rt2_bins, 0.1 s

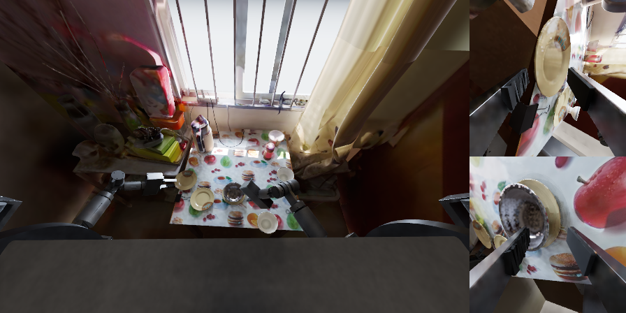R 426 -66 76, 28 40 -87, -51 -71 -49, 45. L 536 393 43, 35 -76 -55, 23 -50 84, 49. Base. Camera 62 2 976, 59 -1 -81, -1 -100 0

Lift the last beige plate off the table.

0 128 128 128 128 128 128 136 130 123 127 128 128 128 122 128 128 128
